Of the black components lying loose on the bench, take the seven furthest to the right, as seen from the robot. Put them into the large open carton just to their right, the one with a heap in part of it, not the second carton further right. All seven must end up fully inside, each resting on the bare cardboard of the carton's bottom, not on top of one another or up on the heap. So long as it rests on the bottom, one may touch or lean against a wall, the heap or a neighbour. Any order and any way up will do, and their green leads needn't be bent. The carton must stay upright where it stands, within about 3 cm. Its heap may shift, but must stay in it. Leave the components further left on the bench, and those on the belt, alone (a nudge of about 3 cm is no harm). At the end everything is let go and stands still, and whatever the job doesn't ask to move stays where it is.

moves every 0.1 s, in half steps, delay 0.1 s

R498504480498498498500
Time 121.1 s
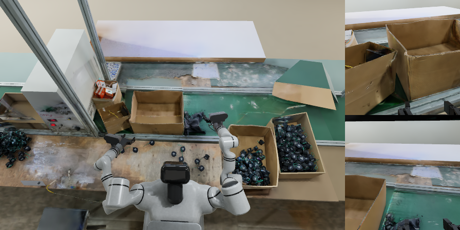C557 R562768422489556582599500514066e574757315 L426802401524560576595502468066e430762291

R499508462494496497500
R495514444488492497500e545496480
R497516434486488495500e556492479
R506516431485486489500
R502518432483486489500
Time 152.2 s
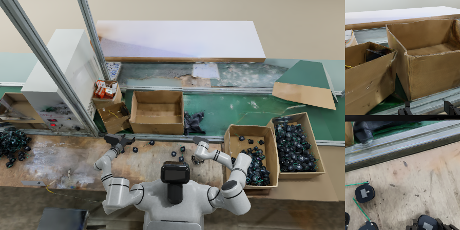C557 R543825364504599513596500470036e586742329 L426802401524560576595502468066e430762291

R502472500
R502490502
hold
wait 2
R510474501
R520450502
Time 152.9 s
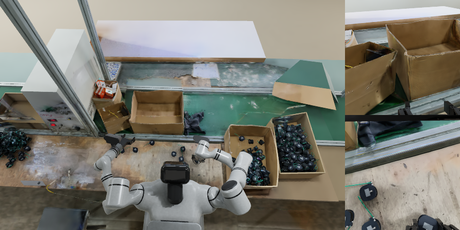C557 R543820363504599513596500471036e588740330 L426802401524560576595502468066e430762291

R541424507
R555408510
R567402515502498496490
R570402516504496496490
R576406518504496498490e548444492
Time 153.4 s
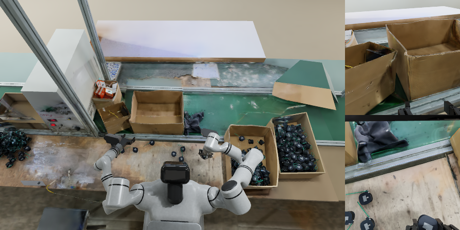C557 R554799365504599514596500472036e596730331 L426802401524560576595502468066e430762291

R580410519504498498490e549442486
R588420521504498496490
R594426526504496496490
R586448525
R574466522502500498490
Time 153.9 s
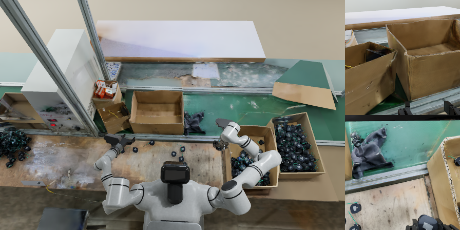C557 R574779371505598517597499477036e608716327 L426802401524560576595502468066e430762291

R564478523
R566482527504500498490
R567490529
R567498531504500498490
R565506535504500500490
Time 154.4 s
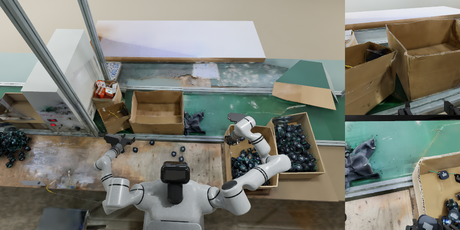C557 R590774378506598519598498479036e613711322 L426802401524560576595502468066e430762291

R563514535502498500490
R559524535
R553532536502500498490
R541542537504498498490
R531550538
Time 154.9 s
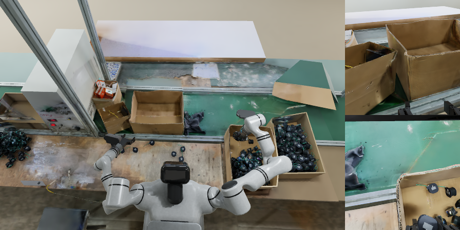C557 R605779387506598521598498481036e614712321 L426802401524560576595502468066e430762291

R523558536
R515560537502498500490
R505562534
R502566530502498500490
R498568530
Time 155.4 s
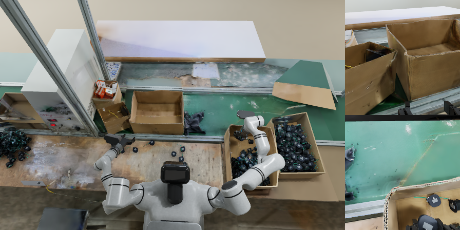C557 R611794395507597523598497483036e610718324 L426802401524560576595502468066e430762291

R496568528502496500490
R494564525
R493554517
R495544514
R497524508
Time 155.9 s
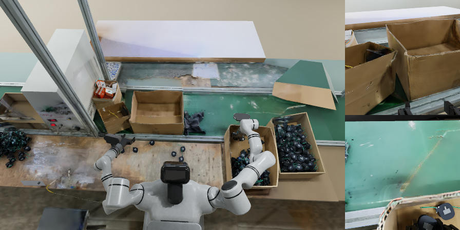C557 R611809401506597524599497484036e604724328 L426802401524560576595502468066e430762291

R499520506
R499522508
R499524506
R498520504
R500518504
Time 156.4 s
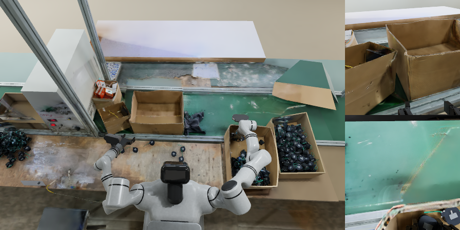C557 R611814403506597524599497484036e601726331 L426802401524560576595502468066e430762291

R500516504
R498516504
R498516504
R498510502
R498504502500500500516
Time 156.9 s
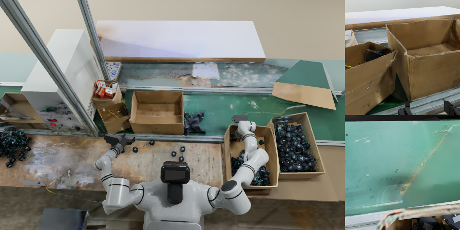C557 R611818403506597524599497484036e598727332 L426802401524560576595502468066e430762291

R498502502500500498516
R498502500500500498514
hold
hold
hold
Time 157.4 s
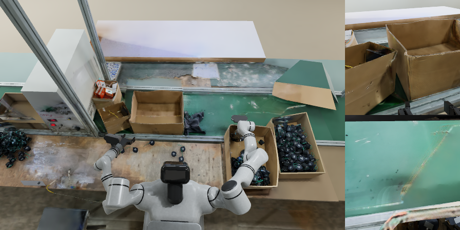C557 R611818404507597524599497484051e599726332 L426802401524560576595502468066e430762291

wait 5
R500482496
R497462492
R504434480
R509416467500498500500
R514402451498494500500
R515398441498490500500
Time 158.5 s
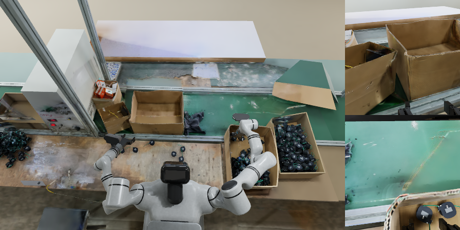C557 R609804399506597524599497486051e606722326 L426802401524560576595502468066e430762291

R505400435498486498500
R496404430498486498500
R474414430496484498500
R462424429496484498500e521474468
R451446444498484500500e510488481
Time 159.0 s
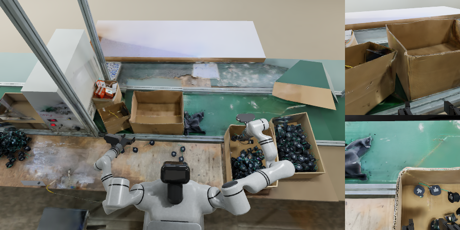C557 R605781382503597523600497499051e617713315 L426802401524560576595502468066e430762291

R452468454498486500500
R447478462496486500500
R443482467496486498500
R439488469498486498500
R437494469498484500500
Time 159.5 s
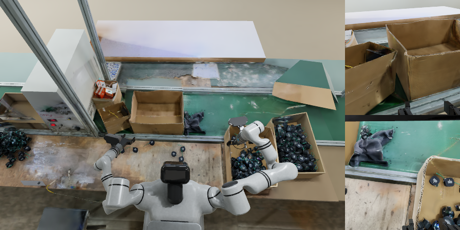C557 R591774372501598521599497511051e617711314 L426802401524560576595502468066e430762291

R435502469498484500500
R433504471498486500500
R434508473498484500500
R434510475498484500500
R434514473496484500500
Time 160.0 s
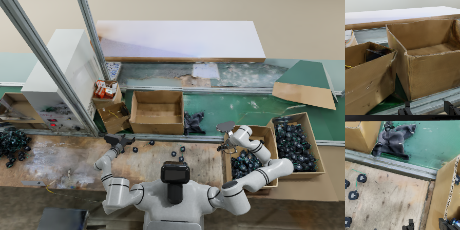C557 R575775365498598519597497523051e614713319 L426802401524560576595502468066e430762291

R434516473496484500500
R434520475498484500500
R436522477498484500500
R438524477498484500500
R438524477498484500500
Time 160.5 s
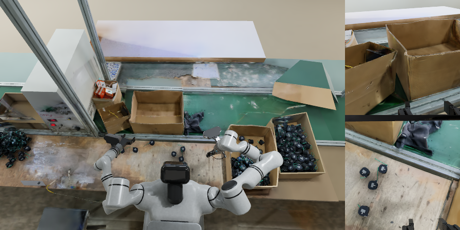C557 R559780358496599516593498535051e608717327 L426802401524560576595502468066e430762291

R438526477498486502500
R438528477500486502500
R440532477500486500500
R438532477498486500500
R438534477498488502500
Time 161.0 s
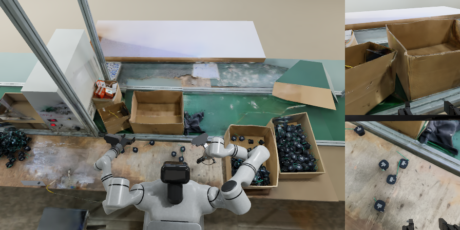C557 R546787353494599514589498545051e599722334 L426802401524560576595502468066e430762291

R440536479498488502500
R442538479498488500500e455524516
R442540479500490500500
R444542481500490502500
R446544480498492502500
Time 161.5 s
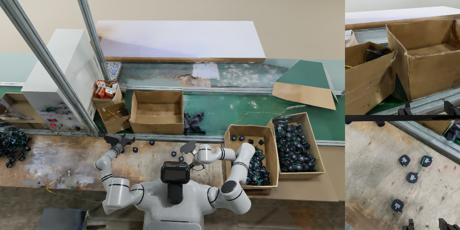C557 R531798346493599512584499554051e587730338 L426802401524560576595502468066e430762291

R450546482498494500500
R456542484
R469530491
R482528496
R488530499
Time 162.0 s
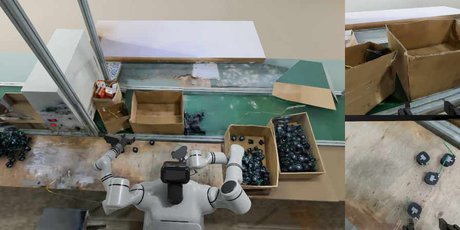C557 R521808343492599511582500557051e578736338 L426802401524560576595502468066e430762291

R490528499
R492522499
R494516499
R494514500
R494514500
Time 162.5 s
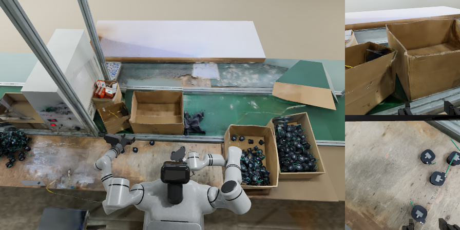C557 R519814342492599511582500557051e577739336 L426802401524560576595502468066e430762291

R496514500
R496514500
R498510500
R498506500
hold
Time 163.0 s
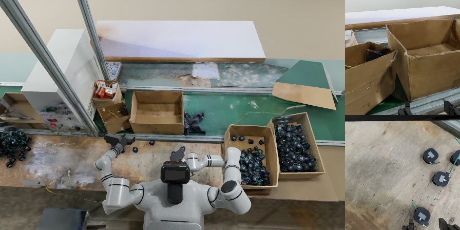C557 R518817342492599511582500557051e576740335 L426802401524560576595502468066e430762291

hold
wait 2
R498518504500498500500
R497538506
R497544506
R496542504
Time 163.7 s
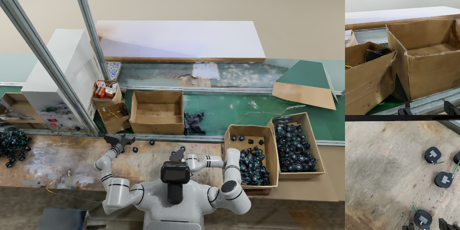C557 R517822343492599511582500558051e576742334 L426802401524560576595502468066e430762291

R496532502
R496524500
R496512500500500500460
R500504500500500500460
R500500500500500500461
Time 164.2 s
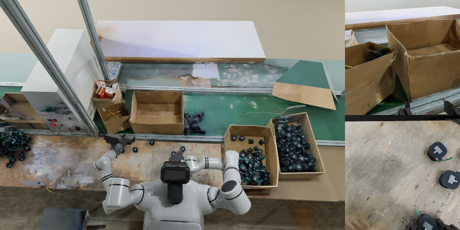C557 R516828344492599511582500558038e576744333 L426802401524560576595502468066e430762291

R500500500500500500463
R500500500500500500463
R500500500500500500463
R502488500
R502476498
R504464498
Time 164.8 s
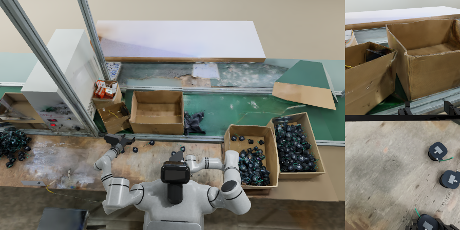C557 R516827343492599511582500558038e576744333 L426802401524560576595502468066e430762291

R506458498
R506474500
R504492502
R504498502
hold
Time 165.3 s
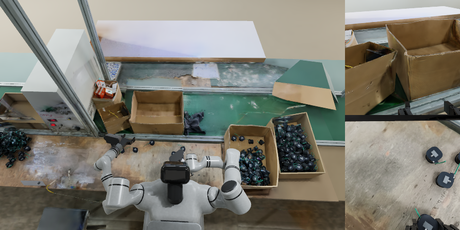C557 R517821343492599511582500558038e577741334 L426802401524560576595502468066e430762291

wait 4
R514478505
R527458508
R552438520
R570424524502504500490
R583420531502510498490
R585422529500512498490
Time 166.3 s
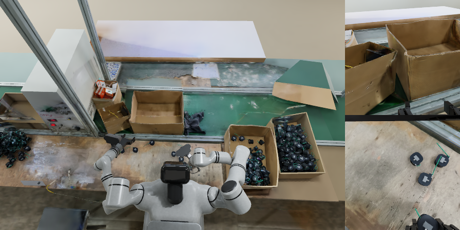C557 R527806347491599512583501556038e586734336 L426802401524560576595502468066e430762291

R587422531500514498490
R589424531500516498490
R591426531500518498490e560452473
R591428531500520498490e556454469
R595434530500522498490
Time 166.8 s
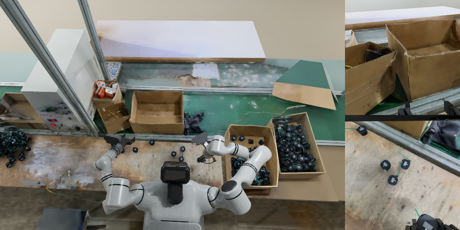C557 R548786355493599513589501546038e602720332 L426802401524560576595502468066e430762291

R597436534500522498490
R585452529498520498490
R570466524498516498490
R564474521500514500490
R564476523500514500490
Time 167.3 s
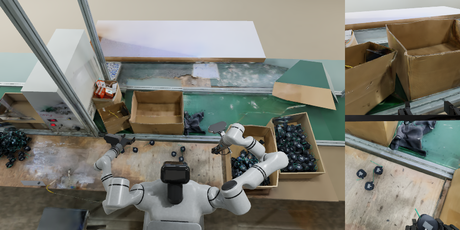C557 R568773362495599513595500532038e612710324 L426802401524560576595502468066e430762291

R566484525500516500490
R566488527500516500490
R567496529500514500490
R565502533500514500490
R565510533500516500490
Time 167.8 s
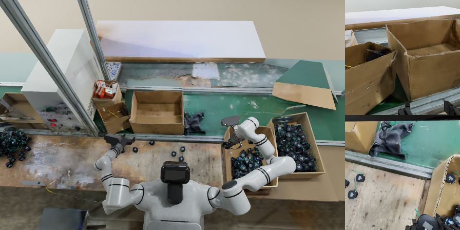C557 R584770369496599514598501521038e615707319 L426802401524560576595502468066e430762291

R563516531500516498490
R561526529500514498490
R557530531500512500490
R551540530500512500490
R547544530500512500490
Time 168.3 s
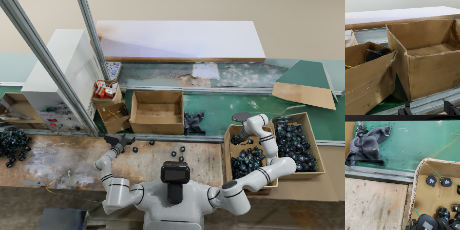C557 R599775377499599514600500509038e616708318 L426802401524560576595502468066e430762291

R539550531500512500490
R533554533500512500490
R523558532500510502490
R517562531500508502490
R508566527500508500490
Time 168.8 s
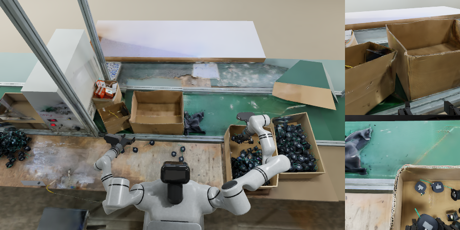C557 R608788385500599514600500499038e613713322 L426802401524560576595502468066e430762291

R502568528500508500490
R496570524500506500490
R494570521500506500490
R491566515
R493558511
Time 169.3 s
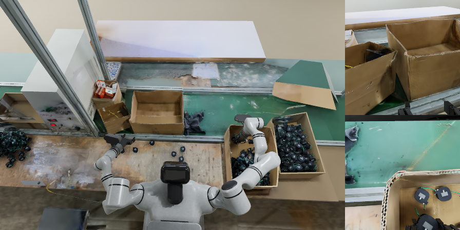C557 R609804391501599514600500493038e607720327 L426802401524560576595502468066e430762291

R495546508
R497538506
R498532504
R498526502
R500520502
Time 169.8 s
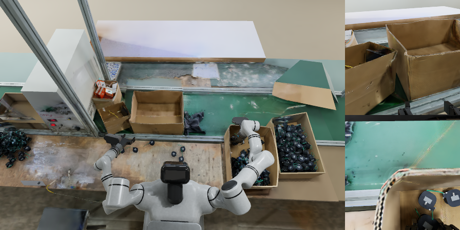C557 R608814393500599514600501493038e603724329 L426802401524560576595502468066e430762291

R500518502
R500518502
R498518502
R498518502
R500512500
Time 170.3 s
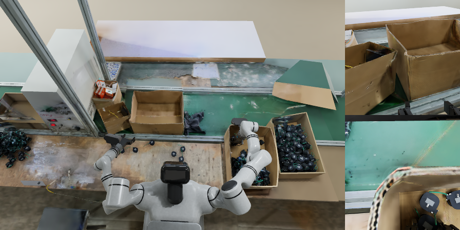C557 R608818394500599514600501493038e601726330 L426802401524560576595502468066e430762291

R500508498498500500515
R500504500498500500515
R498502500500500500513
hold
R500504498
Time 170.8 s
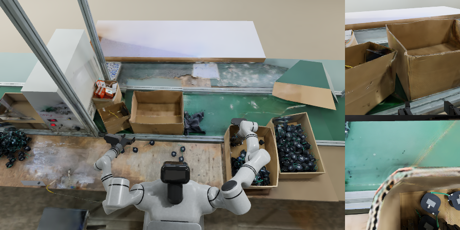C557 R608819394500599514600501493051e600726331 L426802401524560576595502468066e430762291

hold
hold
hold
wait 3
R500480498
R501460494
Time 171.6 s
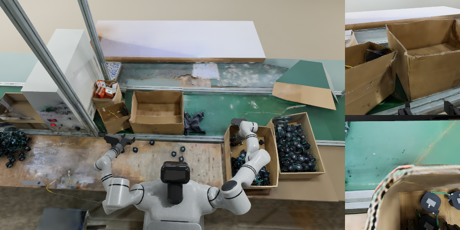C557 R608819394500599514600501493051e601725331 L426802401524560576595502468066e430762291

R507430487
R509412483
R510394479
R512386473502498498500
R502384470504496498500
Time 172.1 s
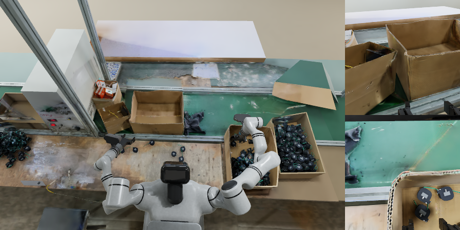C557 R607799390500599514600501493051e608718326 L426802401524560576595502468066e430762291

R491388467
R465406471502496500500
R446420474504496500500e508482495
R436444481e498496504
R441464487502496498500
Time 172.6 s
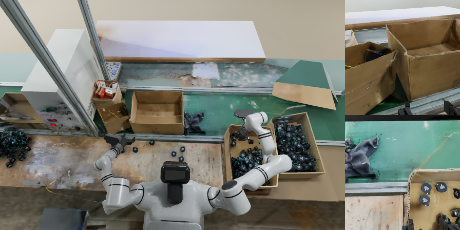C557 R599775384500598517600501496051e613710322 L426802401524560576595502468066e430762291

R435478489502494500500
R429484492502494502500
R429492492502496502500
R427498492502494500500
R429504492502494500500
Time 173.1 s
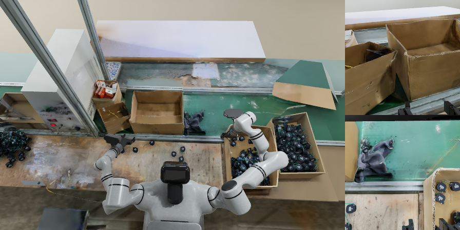C557 R582770381500598520600501498051e610710327 L426802401524560576595502468066e430762291

R429508496502494500500
R431512496502494500500
R429516496504494500500
R431522496
R432524498502496500500
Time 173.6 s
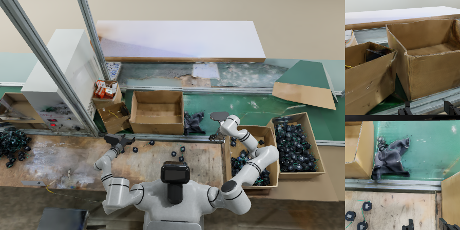C557 R565773380499597522600500501051e603713333 L426802401524560576595502468066e430762291

R434526499502494500500
R434528499502494500500
R434532499502496500500
R434534499504496502500
R436538499
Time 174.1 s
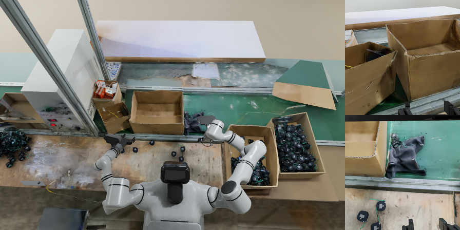C557 R549781380499597524600500504051e593719339 L426802401524560576595502468066e430762291

R438540499502496500500
R440542501
R440542501502496502500
R444546503
R446548502502496500500
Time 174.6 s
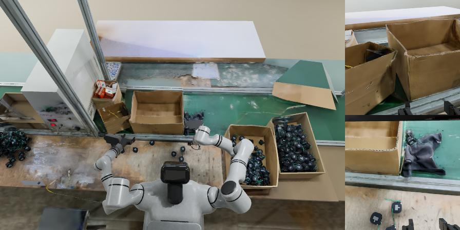C557 R534791380498596526600500507051e583725342 L426802401524560576595502468066e430762291

R450550504
R450552504
R456556506
R464552505500498502500
R476536504
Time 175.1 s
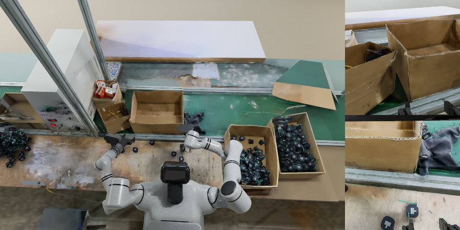C557 R522805382498596527600500509051e574731342 L426802401524560576595502468066e430762291

R488532505
R493532507
R497530506
R496524504
R498520504
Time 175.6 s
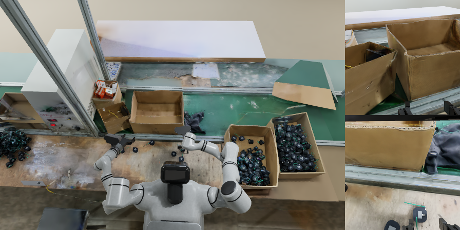C557 R519812384497596528600500509051e570735341 L426802401524560576595502468066e430762291

R498516502
R498514502
R498516502
R498516502
R500512502
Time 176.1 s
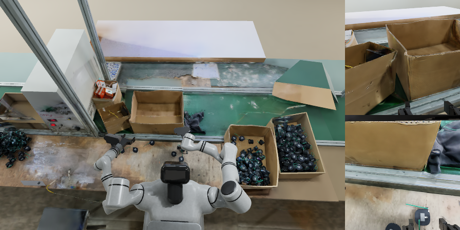C557 R519816385497596528600500509051e569736340 L426802401524560576595502468066e430762291

R502506502
R502502500
hold
hold
R504520504
R505538508
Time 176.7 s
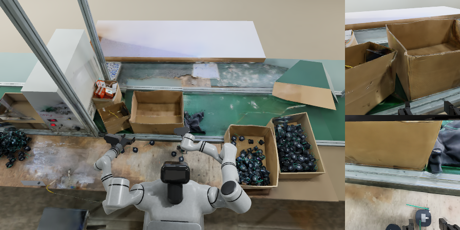C557 R519818385497596528600500509051e569737340 L426802401524560576595502468066e430762291

R503544508
R499542508
R499532506
R498524504
R496512504500500500460
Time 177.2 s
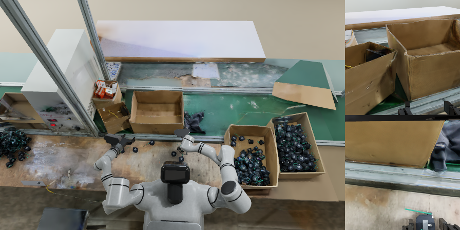C557 R519827387498596527600500509051e567739338 L426802401524560576595502468066e430762291

R498506500500500500460
R498500500500500500461
R500500500500500500466
R500500500500500500466
R500500500500500500466
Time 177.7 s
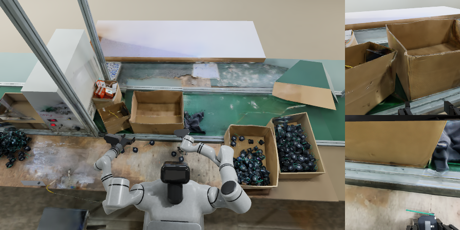C557 R519828387498596527600500509034e566740338 L426802401524560576595502468066e430762291

R500488496
R501476494
R503464494
R505460492e517478515
R504474496e511482511
R506490501
